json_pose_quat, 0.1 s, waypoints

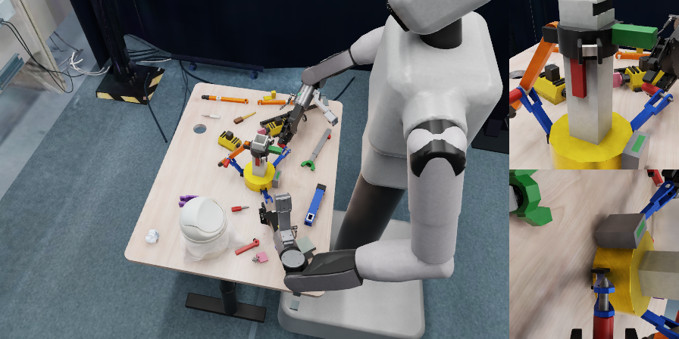R 292 -216 59, 30 84 -45, 29 37 88, 31. L 290 48 64, 37 -86 -34, -92 -40 -1, 37. Camera 214 696 1121, 11 -59 -80, -98 -19 0
{"right": {"position": [0.292, -0.216, 0.059], "rotation": [0.051, 0.208, 0.826, 0.521], "gripper": 0.031}, "left": {"position": [0.290, 0.048, 0.064], "rotation": [0.313, 0.683, -0.451, 0.481], "gripper": 0.037}}

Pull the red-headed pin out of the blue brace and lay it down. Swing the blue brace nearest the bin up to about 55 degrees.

{"right": {"position": [0.294, -0.212, 0.056], "rotation": [0.051, 0.208, 0.827, 0.519], "gripper": 0.030}, "left": {"position": [0.292, 0.045, 0.062], "rotation": [0.309, 0.688, -0.449, 0.478]}}
